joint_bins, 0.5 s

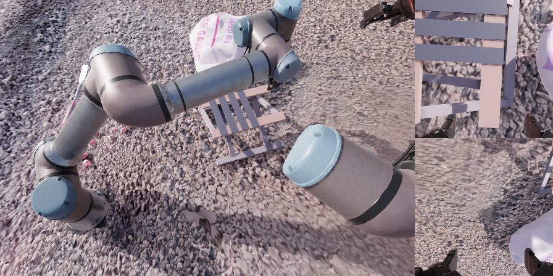R joints 44 -126 108 -92 -69 -40, 374 -533 425, 49 2 -87, 1 100 3, 88. L joints 19 -41 40 -89 -90 6, 392 -248 187, 0 0 -100, 97 24 0, 87. Camera -188 24 894, 45 -3 -89, -10 -100 -2

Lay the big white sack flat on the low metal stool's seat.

128 128 128 128 128 128 255 136 126 134 118 122 134 255
